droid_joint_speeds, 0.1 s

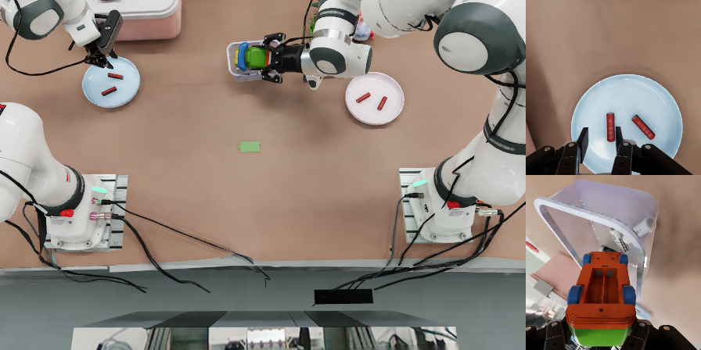R joints 54 24 -5 -128 152 139 -19, 405 5 105, 34 84 -43, -86 9 -51, 61. L joints 82 31 -83 -148 48 140 64, 423 455 88, -1 -6 -100, -96 26 -1, 36. Camera -242 -14 1030, 28 0 -96, -2 -100 -1

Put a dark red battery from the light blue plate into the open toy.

[0.00, -0.01, 0.00, -0.01, 0.00, 0.00, -0.01, 0.76, -0.02, -0.08, 0.01, -0.02, -0.06, 0.06, 0.03, 0.60]
